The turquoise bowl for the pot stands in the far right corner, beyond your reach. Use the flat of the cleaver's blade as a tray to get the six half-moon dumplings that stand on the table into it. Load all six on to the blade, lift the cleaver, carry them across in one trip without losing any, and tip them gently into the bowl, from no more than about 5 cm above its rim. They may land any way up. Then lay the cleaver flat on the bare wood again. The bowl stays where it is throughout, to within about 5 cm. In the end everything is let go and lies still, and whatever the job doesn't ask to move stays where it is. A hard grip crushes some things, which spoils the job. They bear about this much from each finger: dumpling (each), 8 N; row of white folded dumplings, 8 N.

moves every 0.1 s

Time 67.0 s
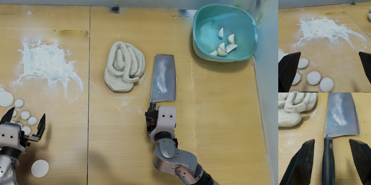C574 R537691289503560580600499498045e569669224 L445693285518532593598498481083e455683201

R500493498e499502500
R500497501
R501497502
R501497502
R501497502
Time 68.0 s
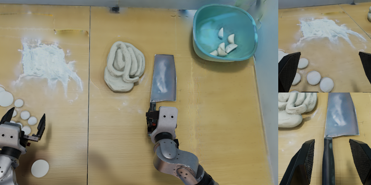C574 R537690289502560580600499497045e569670224 L445693285518532593598498481083e455683201

hold
hold
hold
hold
hold
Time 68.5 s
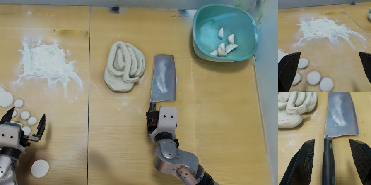C574 R537690289502560580600500497045e569670224 L445693285518532593598498481083e455683201

hold
hold
hold
hold
hold
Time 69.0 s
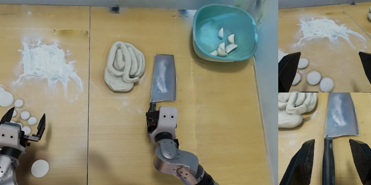C574 R537690289502560580600500497045e569670224 L445693285518532593598498481083e455683201

done
